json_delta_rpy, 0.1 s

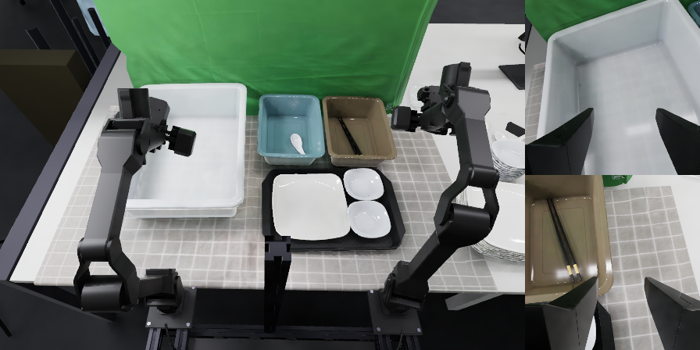R 425 -394 233, 52 -9 -85, -15 -99 1, 38. L 354 309 291, 75 3 -66, -16 -96 -22, 51. Camera -176 49 863, 57 0 -82, 0 -100 0

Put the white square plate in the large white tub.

{"left": {"rotation": {"roll": 8.8, "pitch": 1.1, "yaw": -7.3}, "grip": 0.33}}
